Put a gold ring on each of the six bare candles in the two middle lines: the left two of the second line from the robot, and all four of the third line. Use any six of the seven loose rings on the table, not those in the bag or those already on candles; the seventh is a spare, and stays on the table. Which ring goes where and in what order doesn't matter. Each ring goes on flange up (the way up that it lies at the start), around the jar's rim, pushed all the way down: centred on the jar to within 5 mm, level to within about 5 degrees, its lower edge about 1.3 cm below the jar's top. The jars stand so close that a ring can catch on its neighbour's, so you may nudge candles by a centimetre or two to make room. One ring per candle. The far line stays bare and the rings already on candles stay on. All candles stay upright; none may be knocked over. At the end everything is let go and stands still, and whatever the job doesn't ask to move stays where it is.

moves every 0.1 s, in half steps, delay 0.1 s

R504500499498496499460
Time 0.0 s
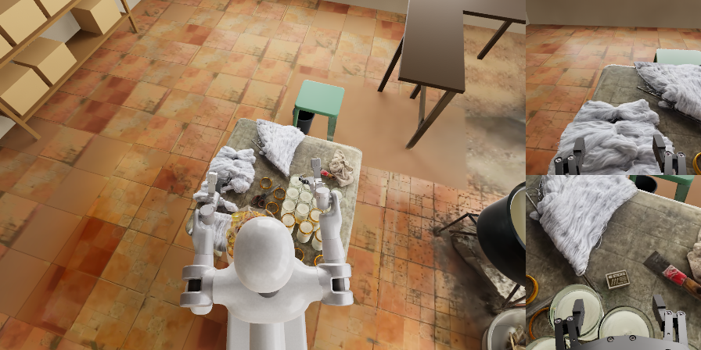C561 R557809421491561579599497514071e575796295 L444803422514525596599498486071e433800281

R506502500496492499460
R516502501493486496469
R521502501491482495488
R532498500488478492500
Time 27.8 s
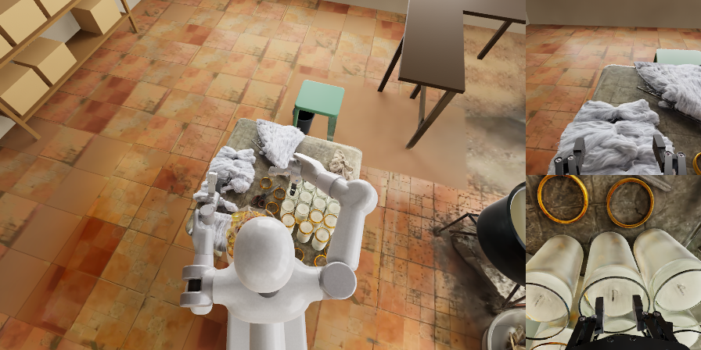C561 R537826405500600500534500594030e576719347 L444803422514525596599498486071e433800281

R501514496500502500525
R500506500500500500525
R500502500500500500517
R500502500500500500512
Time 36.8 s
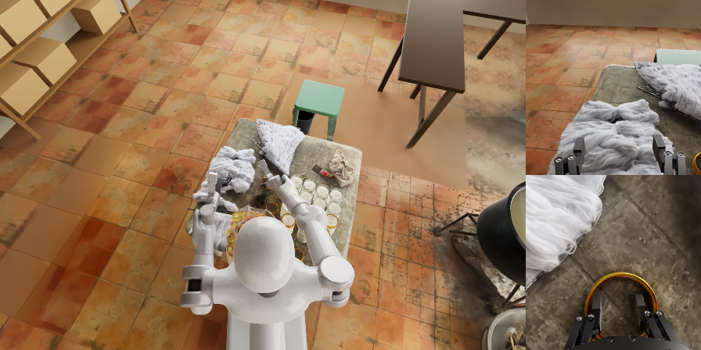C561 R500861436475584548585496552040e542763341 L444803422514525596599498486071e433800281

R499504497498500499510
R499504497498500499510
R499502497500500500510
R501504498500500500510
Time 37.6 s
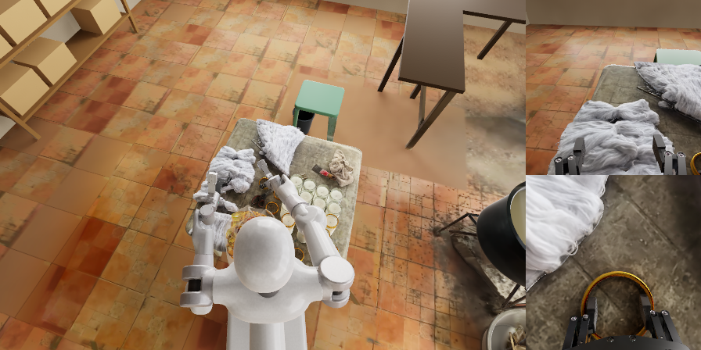C561 R499861436475584548585496552044e542763340 L444803422514525596599498486071e433800281

R503504499498500499510
R503502499501502498510
R503502497500500500510e512500502
R503504497499500502510
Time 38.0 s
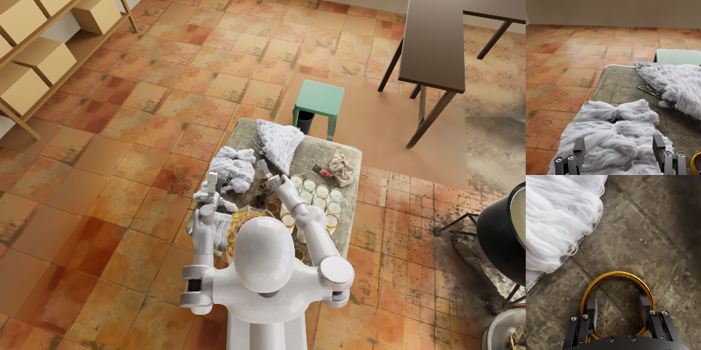C561 R499861436475584548586496552044e542763340 L444803422514525596599498486071e433800281

R503502499498500499510
R503502499498500499510
R503502499500500500510
R503502499500500500471
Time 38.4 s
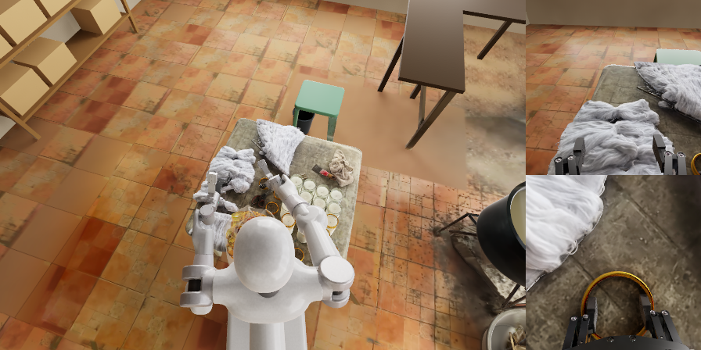C561 R499861436475584548586496552044e542763341 L444803422514525596599498486071e433800281

R503502499500500500471
R502502501498500499479
R503500503500500500495e490500497
R501498503
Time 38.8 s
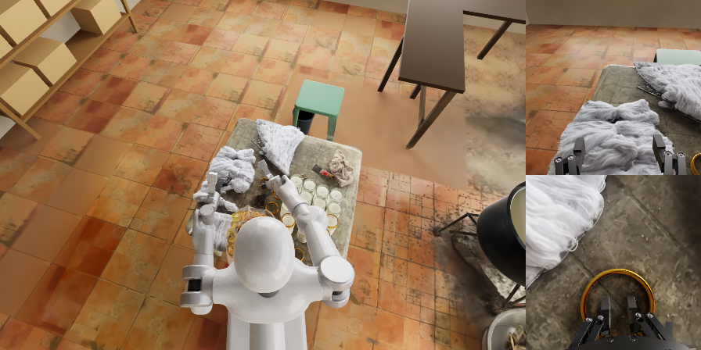C561 R499861435475585547585497552018e543764341 L444803422514525596599498486071e433800281

R500500500
hold
hold
hold
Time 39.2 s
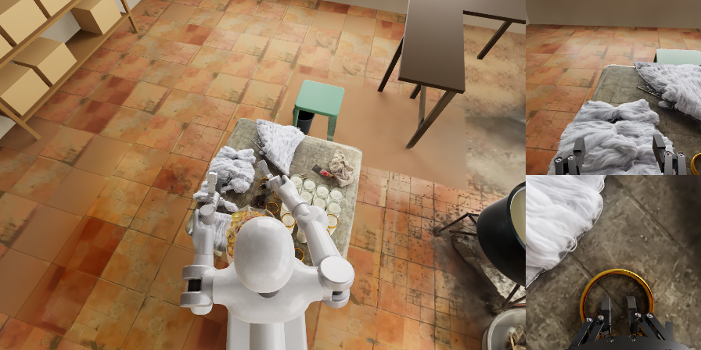C561 R500861436475584547585496552017e543764341 L444803422514525596599498486071e433800281

R498502499
R498504499
R498504499500500500510
R499504497500500500510
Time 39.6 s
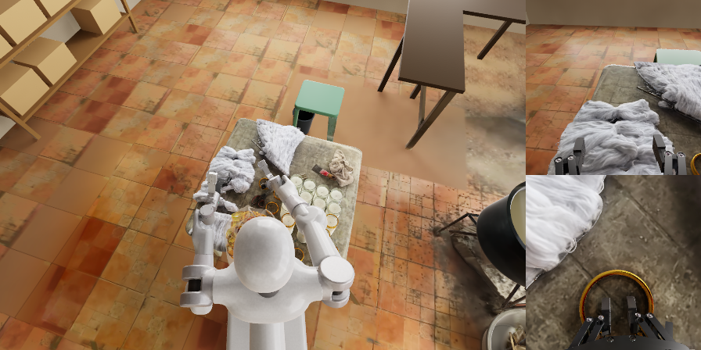C561 R500861436475584548586496552018e542764340 L444803422514525596599498486071e433800281

R499504496500500500507
R498506493
R498506493
R498506493
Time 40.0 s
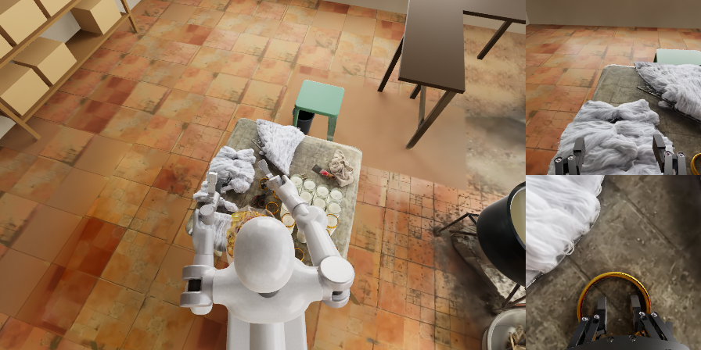C561 R500861436475584549586496551025e542764340 L444803422514525596599498486071e433800281

R498506493498498499531
R498506493498498499530
R495508490497500501521
R492508487496500501510
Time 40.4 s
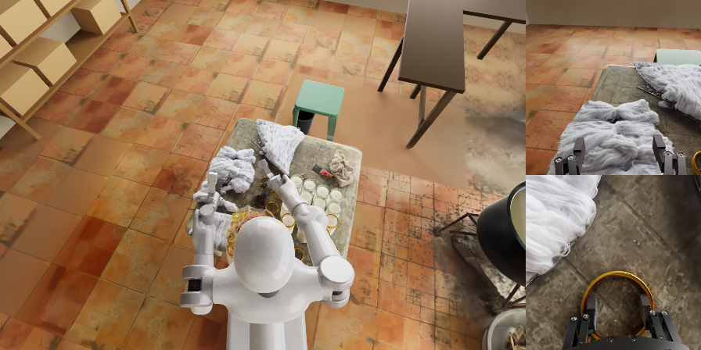C561 R501861437476584549586495551044e542764340 L444803422514525596599498486071e433800281

R492508487496498501510
R491510489496498501510
R493508489497498501510
R493508489498500499510e506502500
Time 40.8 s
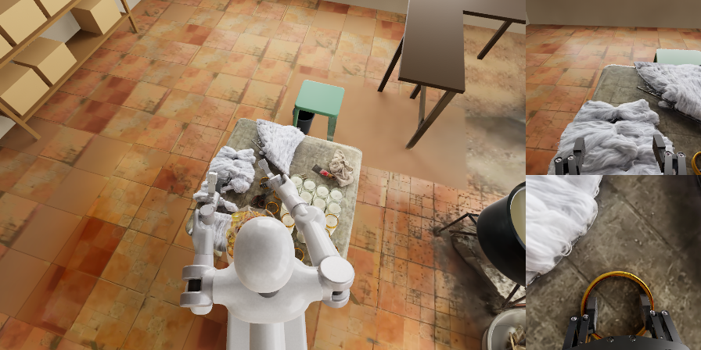C561 R500861437475584548586496551044e541764340 L444803422514525596599498486071e433800281

R497508489497500501510
R497508491498500499510
R497508491498498499510
R497508491498498499510
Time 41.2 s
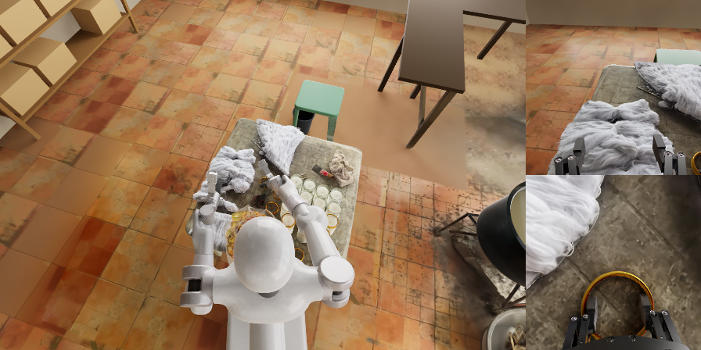C561 R500861437475584549586496551044e543764341 L444803422514525596599498486071e433800281

R497508491498498499510
R497508491497500501510
R497508491496500501510
R497510491496500499510
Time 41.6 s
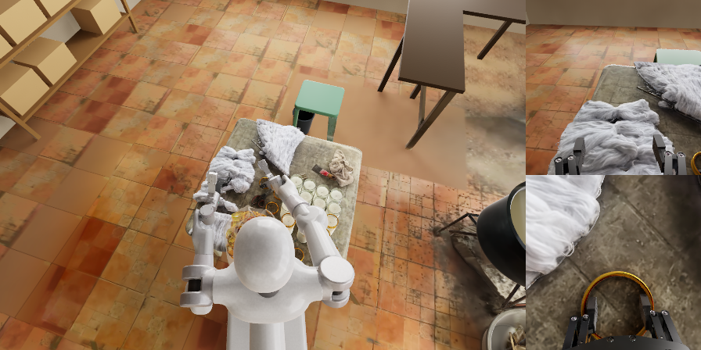C561 R500861437475584549586496551044e543764341 L444803422514525596599498486071e433800281

R497508491498498499510
R499508491498498499510e504502499
R499508491498500499510
R499508491498500499510
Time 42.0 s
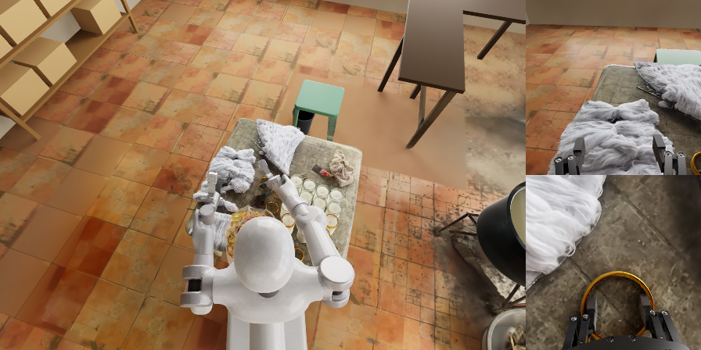C561 R500861437475584548585496552044e542764340 L444803422514525596599498486071e433800281

R499508491497500501510
R499510491497500501510
R499510491498500499510
R499508491498500499510
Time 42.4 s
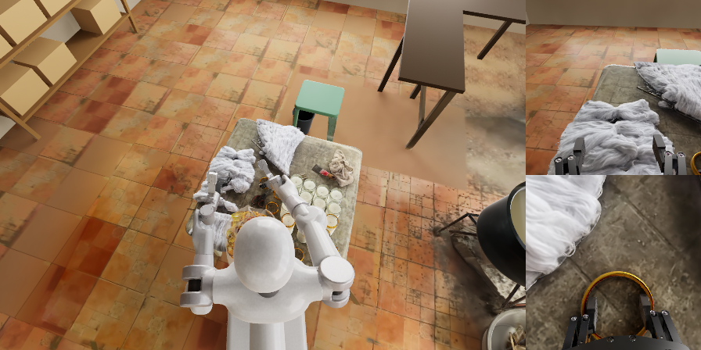C561 R500861437475584549586496552044e542764340 L444803422514525596599498486071e433800281

R499508491498500499510
R501510492496500501510
R501510492496500501510
R499508491498500499510e504502499
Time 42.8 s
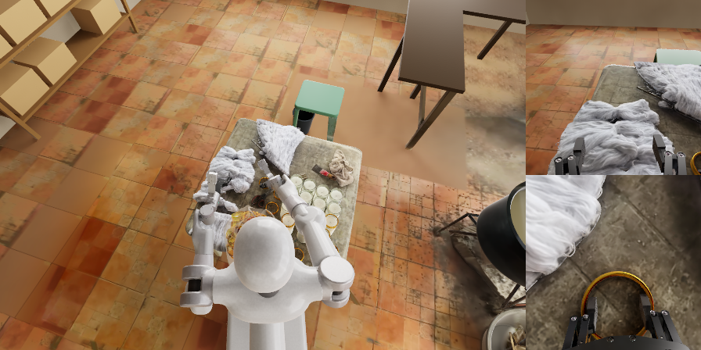C561 R499861437475584548586496551044e541764340 L444803422514525596599498486071e433800281

R499508491498500499510e514502502
R501508492498498499510
R501508492498500499510
R500498494498500499510
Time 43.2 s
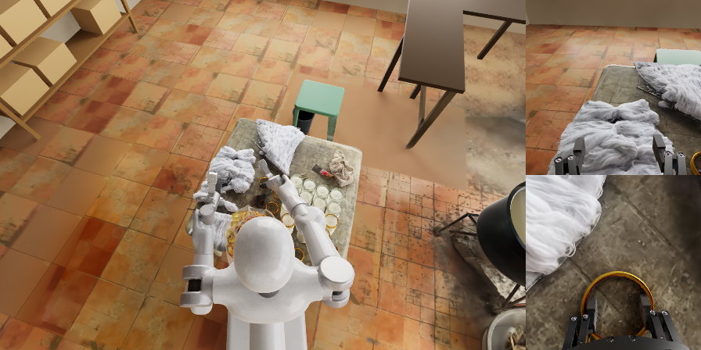C561 R499861437475584549586496552044e542764340 L444803422514525596599498486071e433800281

R501488496500500500510
R504468501500500500510
R508448509502500501510
R515422501501502503510
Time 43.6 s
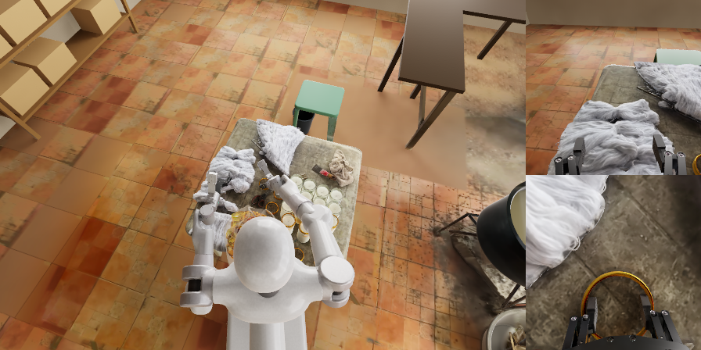C561 R500858435475584548585496552044e550762342 L444803422514525596599498486071e433800281

R522410484499502502510
R533400475497502501510
R538396468497502501510
R542398461499502502510e604478479
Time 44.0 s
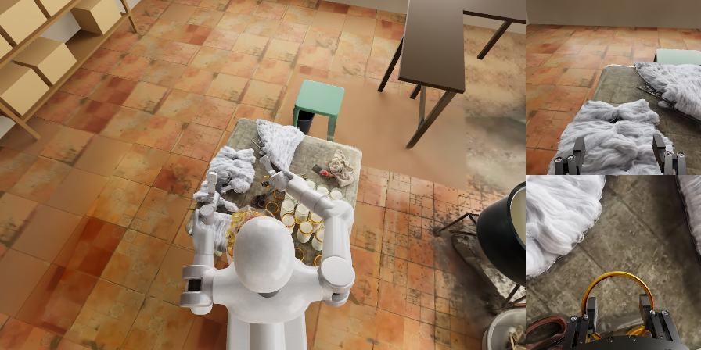C561 R504842430476586546586497551044e569754344 L444803422514525596599498486071e433800281

R545402458499502502510e598486471
R548414449499504504510
R552420445499504502510
R558422445502504501510
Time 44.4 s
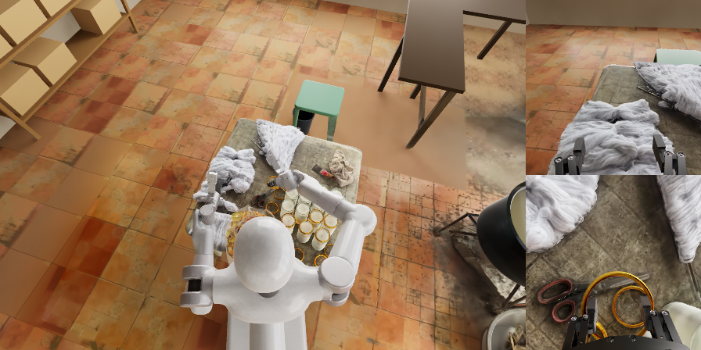C561 R512825419476586544587499549044e588750339 L444803422514525596599498486071e433800281

R560424444504504501510
R557442449504504501510
R554454457504504501510
R546464462502504501510
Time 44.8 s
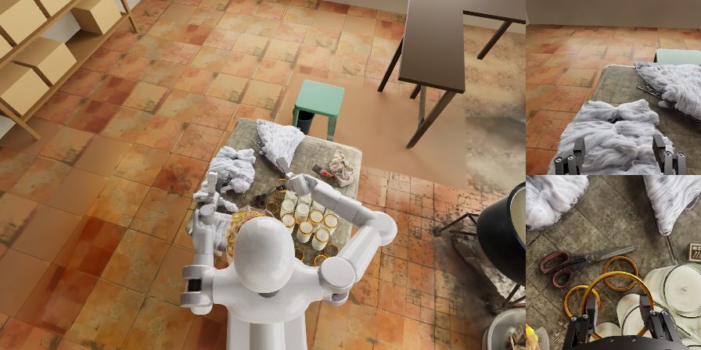C561 R523813407477586546588498547044e603745330 L444803422514525596599498486071e433800281

R548470463504506499510
R546476462504506499510
R535486471502504501510
R532498481502504501510e523506468
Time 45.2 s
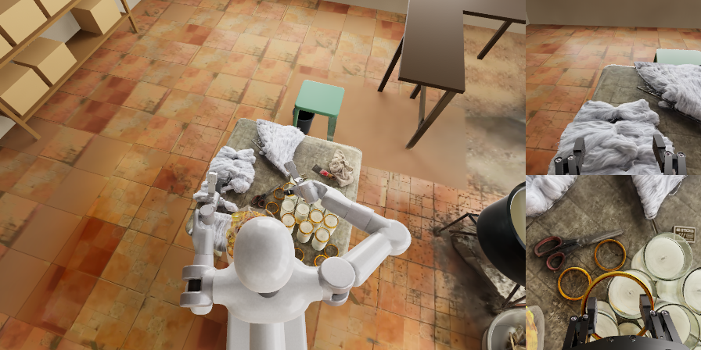C561 R532808400479585548589497545044e611743322 L444803422514525596599498486071e433800281

R528504484504504499510e521510469
R524510485503504499510
R515514494500504500510
R510516503500504500510
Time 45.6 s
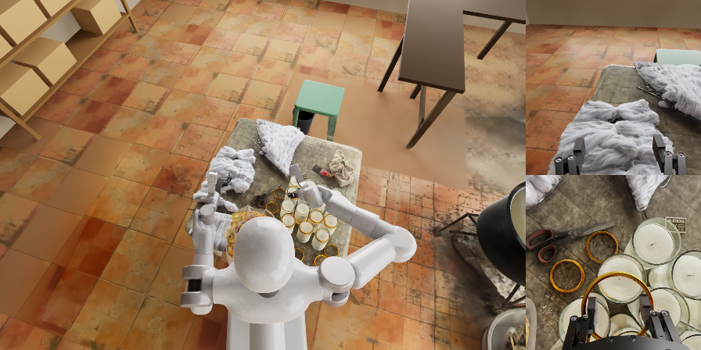C561 R537809397480584550590496543044e614744317 L444803422514525596599498486071e433800281

R507516504500502500510
R504514506500502500510
R503508505502502501510
R500510506499500502510
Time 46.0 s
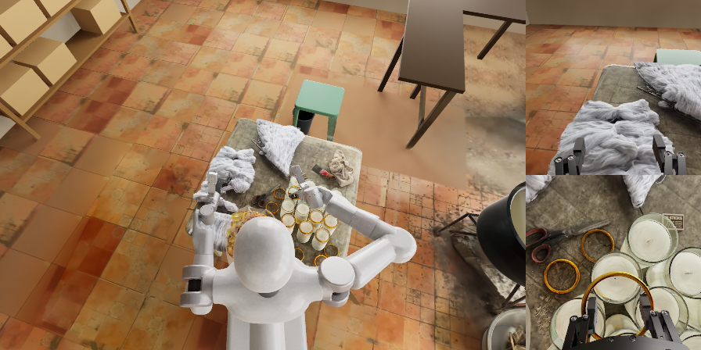C561 R538812397481584550591495541044e615744317 L444803422514525596599498486071e433800281

R500512506499500502510
R501514509500502500510
R499508504500500500510
R499502504500500500510
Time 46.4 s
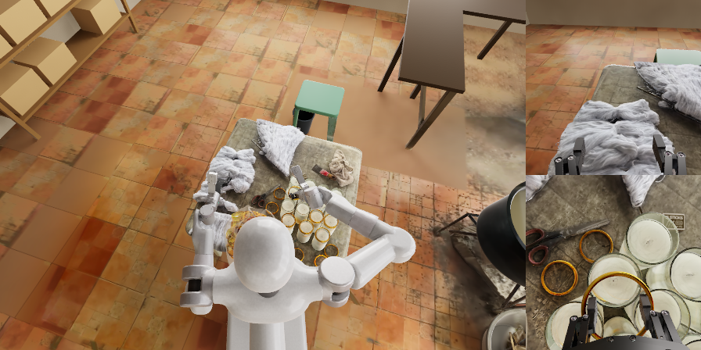C561 R539814398481584550591496541044e614745317 L444803422514525596599498486071e433800281

R499498502499500502510
R499498502499500502510
R501498503500502500510
R501498504500502500510
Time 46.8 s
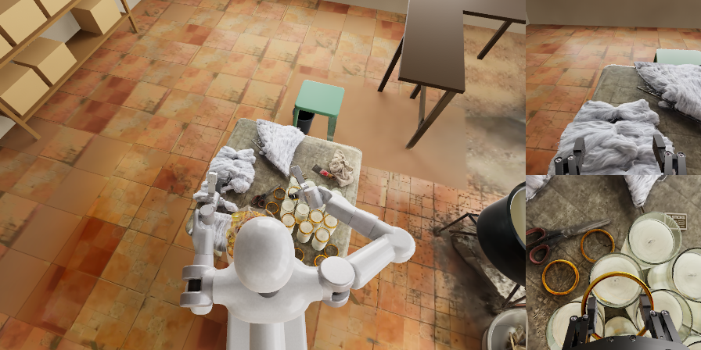C561 R538814398481585550591496541044e614745317 L444803422514525596599498486071e433800281

R499498504502500501510
R497498501502500501510
R500498500500500500510
R500500500500500500510
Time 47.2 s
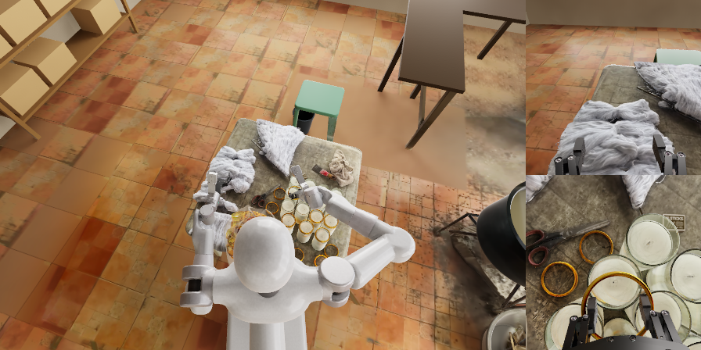C561 R538814398481584550591496541044e614745317 L444803422514525596599498486071e433800281

R500500500500500500510
R500500500500500500510
R500500500500500500510
R500500500500500500510
R496502505500500500510
R495506509500500500510
R494508513502500501510
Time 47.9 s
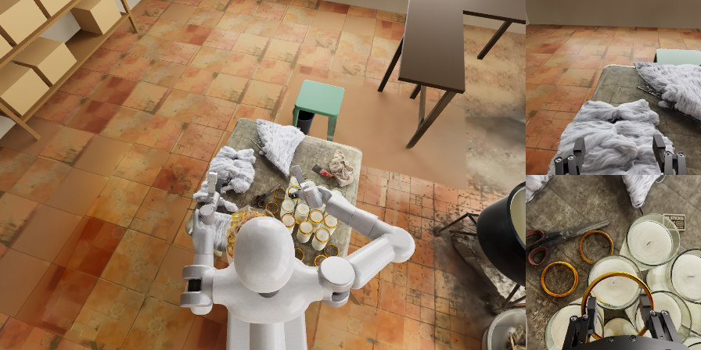C561 R538814399481584550591496541044e614745318 L444803422514525596599498486071e433800281

R494510511502500501510
R493512508500500500510
R494510506500500500510
R494510506499500502510
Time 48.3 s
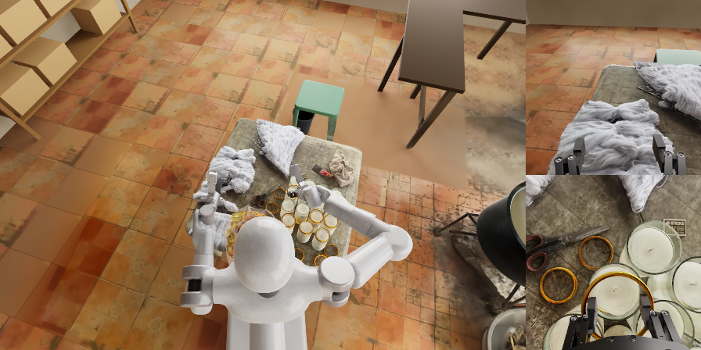C561 R537816401481584551591496541044e612746319 L444803422514525596599498486071e433800281

R496512507499500502510
R497512510500500500510
R495514509500500500510
R494510504500500500510
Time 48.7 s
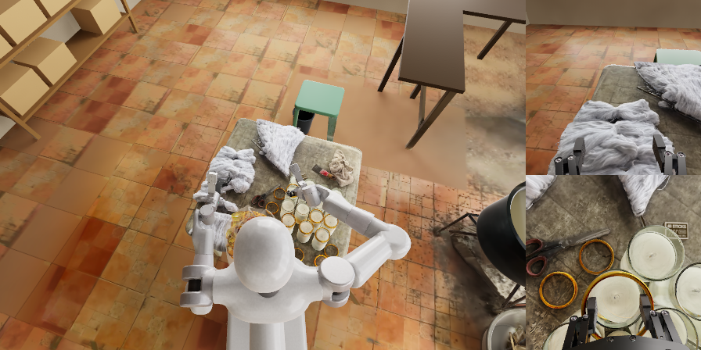C561 R536817403480583552591496541044e611747320 L444803422514525596599498486071e433800281

R497512501500500500510
R497514503500500500510
R497514501500500500510
R498512499500500500510
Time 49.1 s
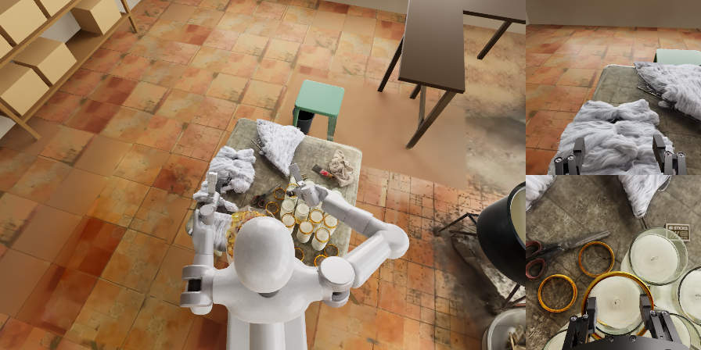C561 R536819404480583552591496541044e611748321 L444803422514525596599498486071e433800281

R501510498500500500510
R501510498498500499510
R501510498498500499510
R499510497500500500510
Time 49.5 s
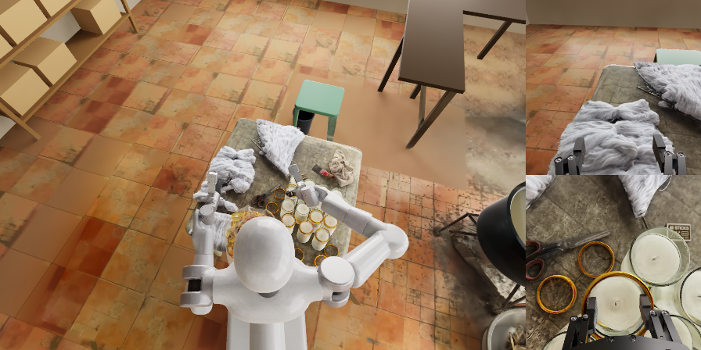C561 R536820404480583552591496541045e610748321 L444803422514525596599498486071e433800281

R499510497500500500510
R499510497498498499510
R499510497500498500510
R501510498500500500510
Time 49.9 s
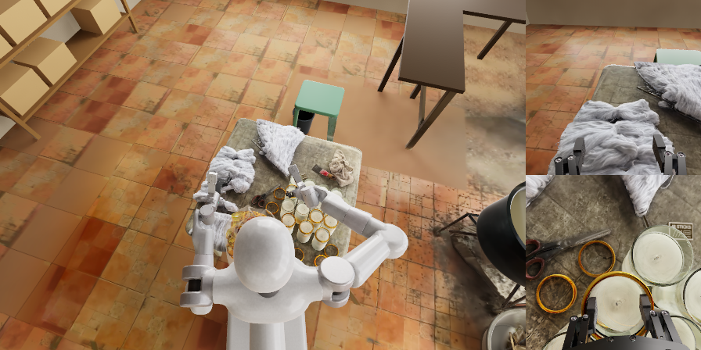C561 R536821404480583552591496541045e610749321 L444803422514525596599498486071e433800281

R501510498498500499510
R501510498498500499510
R499510497500500500510
R499510497500500500510
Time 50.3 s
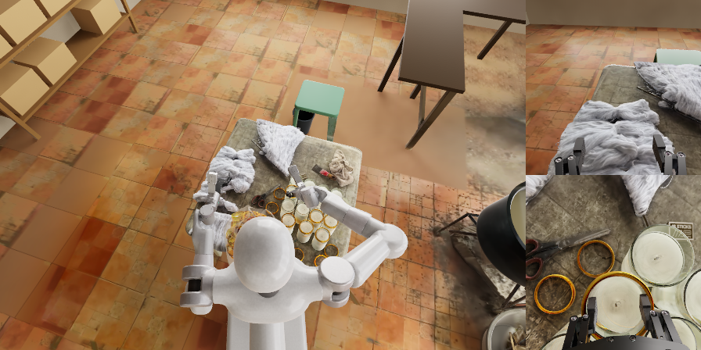C561 R536822404480583552591496541045e610749321 L444803422514525596599498486071e433800281

R499512496498500499510
R500514494497500501510
R500500500500500500510
R500500500500500500510
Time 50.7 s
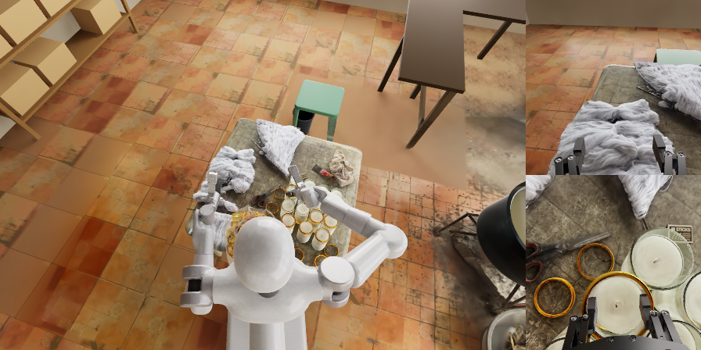C561 R536822405480582553591496541045e610749321 L444803422514525596599498486071e433800281

R500502500500500500510
R498502499500500500510
R500502500500500500510
R500502500500500500510
R500502500500500500487
R501502498500500500487
R501502498500500500490
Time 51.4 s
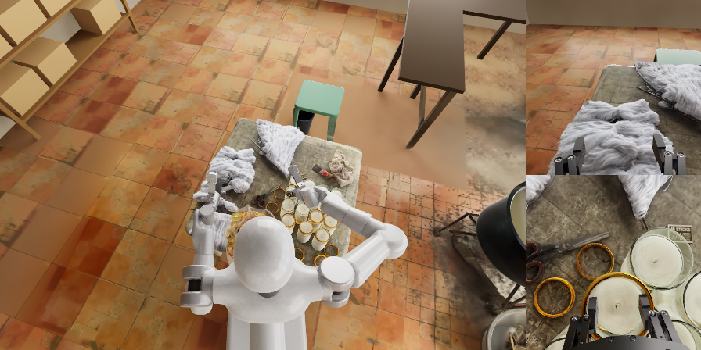C561 R536822405480582553591496541039e610749321 L444803422514525596599498486071e433800281

hold
hold
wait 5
R499488502500500500490
R501476503500500500490
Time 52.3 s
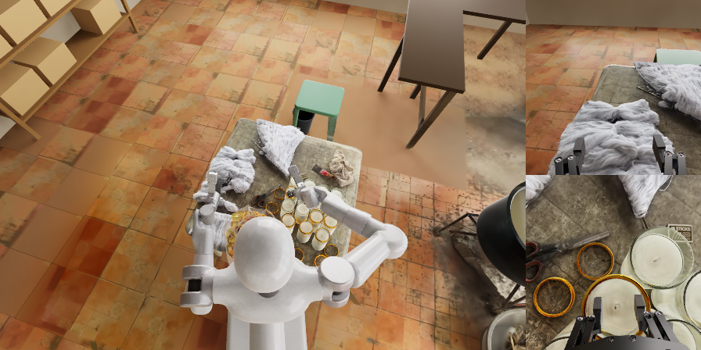C561 R536822405480582553591496541032e610749321 L444803422514525596599498486071e433800281

R499454504498500499493
R495442503496500499500
R480446502492496498500
R469458498487494494500
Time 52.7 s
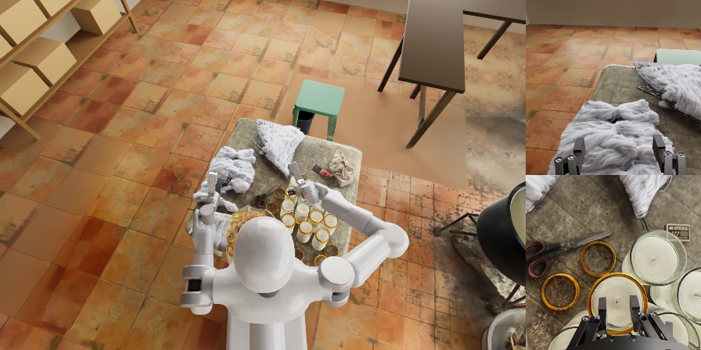C561 R535815404480585550591497541024e609747323 L444803422514525596599498486071e433800281

R451474495482492492500
R440484491477490493500
R435504487476490490500
R435520487477492488500
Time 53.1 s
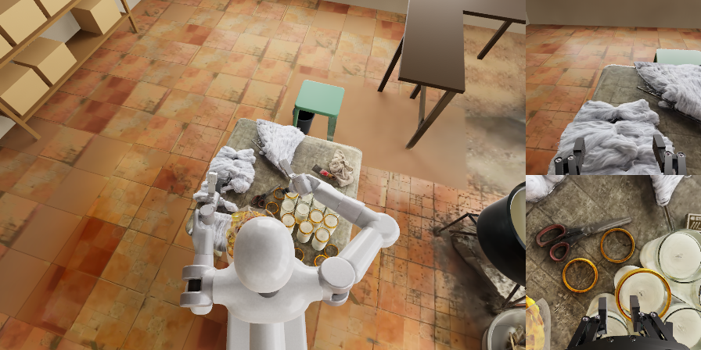C561 R526812401483592534589499546023e602745331 L444803422514525596599498486071e433800281

R451516490484494491500
R460526493486494491500
R463544490482496490500e439488537
R464544488484496491500e443486534
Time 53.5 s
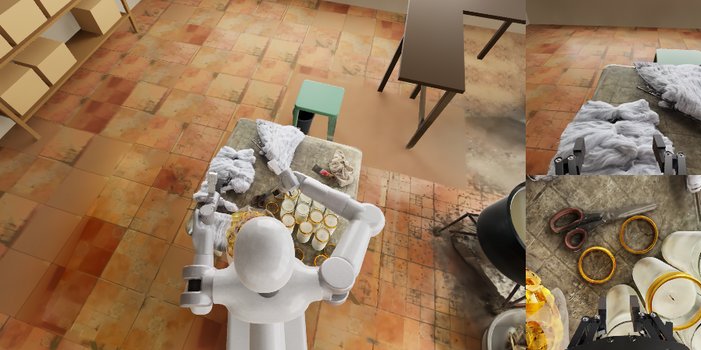C561 R517819397488597520587500550023e590745340 L444803422514525596599498486071e433800281

R472544495490498492500
R477556494490498492500
R478564489488498492500
R483562488489500494500
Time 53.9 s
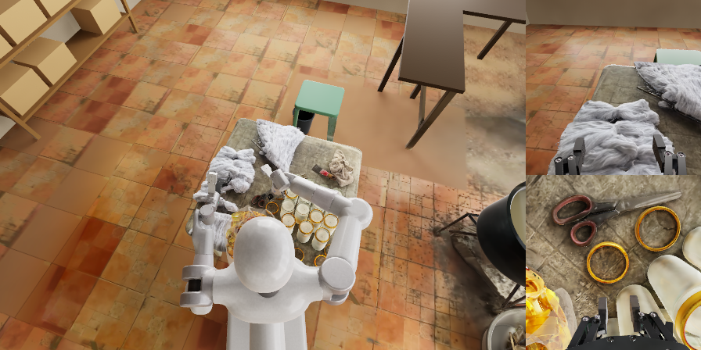C561 R512829396494599512586499551023e580746344 L444803422514525596599498486071e433800281

R488554492493500496500e466510508
R492548493495500496500e472504508
R496526501
R497518503
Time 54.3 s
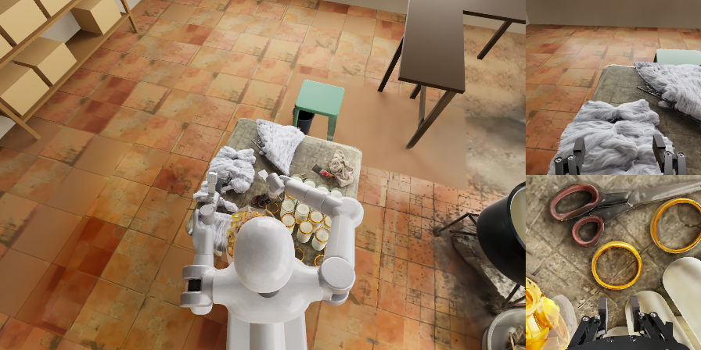C561 R510839394496600507586499551023e573749346 L444803422514525596599498486071e433800281

R498522499
R499524497496500499500
R499520497e483490507
R498516499e485486508
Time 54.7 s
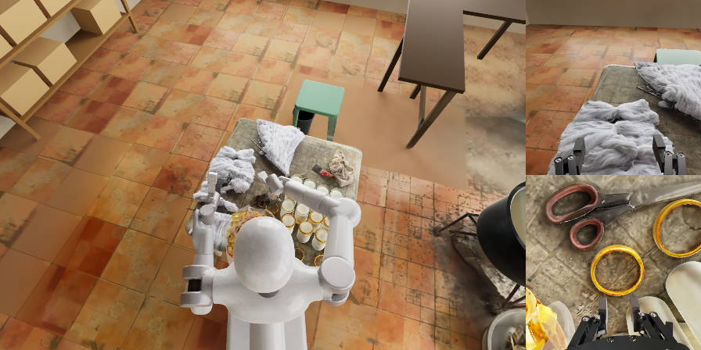C561 R509844394497600506586500551023e572750346 L444803422514525596599498486071e433800281

R501510504
R498510506
R497512501
R498508499
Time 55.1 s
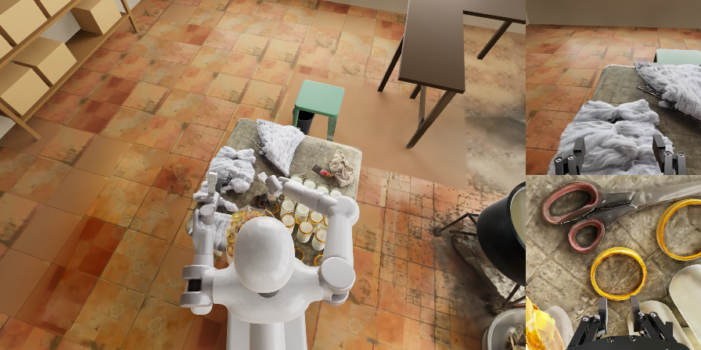C561 R509846394497600506586500552023e570749346 L444803422514525596599498486071e433800281

Re490490505
Re492488506
R500496506
R499496504
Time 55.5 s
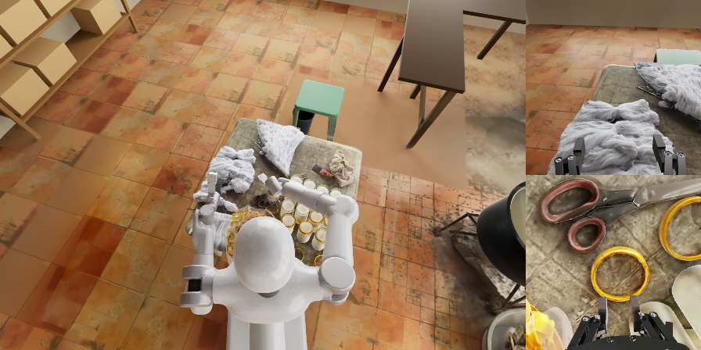C561 R509848393497600505586500552023e569748347 L444803422514525596599498486071e433800281

R499498504
hold
hold
hold
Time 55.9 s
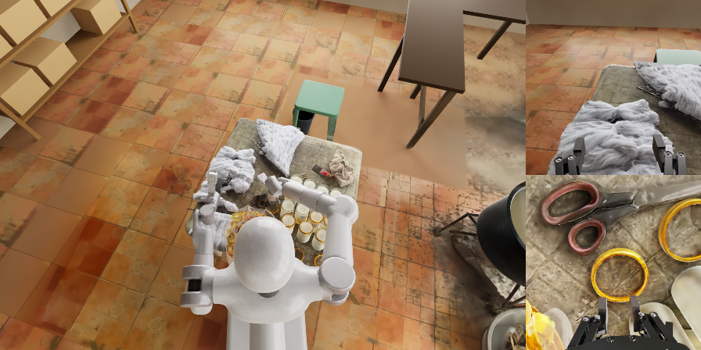C561 R509847394497600506586500551023e569748347 L444803422514525596599498486071e433800281

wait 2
R499512502
R499526504
R498540499
R495542496
R496532494
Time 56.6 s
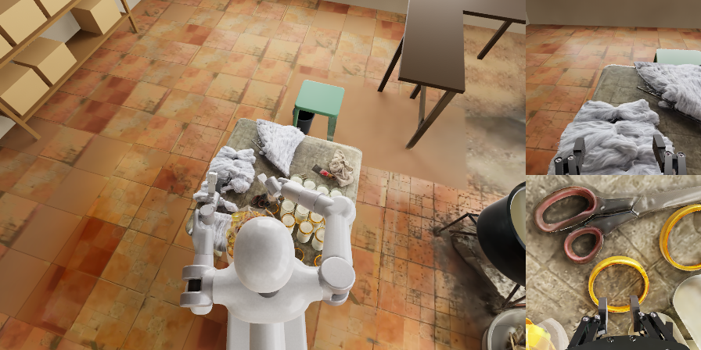C561 R509852395497600506586499552023e567750347 L444803422514525596599498486071e433800281

R497526495e483502501
R501524498e484498503
R501518503501500498500
R499512502
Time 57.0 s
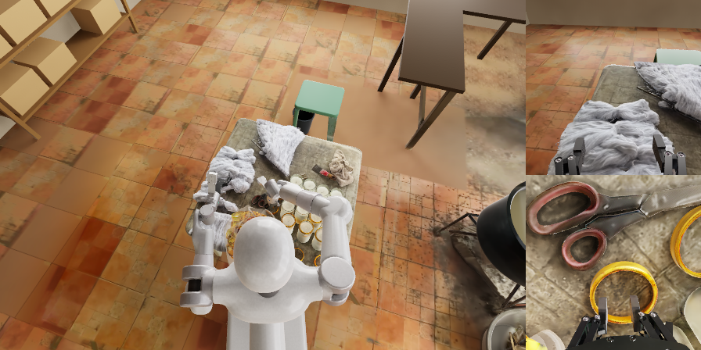C561 R508857395497600506586500551023e564751347 L444803422514525596599498486071e433800281

R499514497
R501518496
R501516498
R499512497
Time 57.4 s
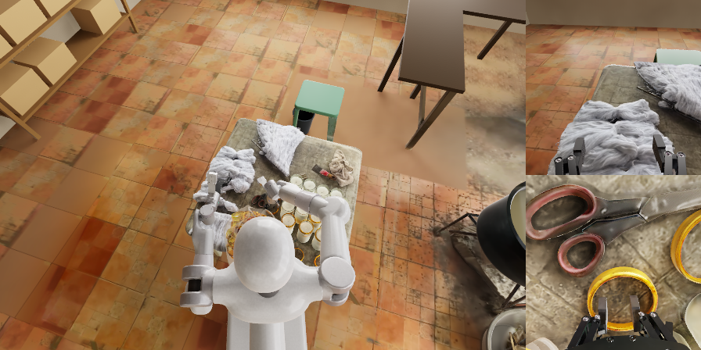C561 R508859395497600506586499551023e562752346 L444803422514525596599498486071e433800281

R499508497
R501506496
R501504496
R501504498
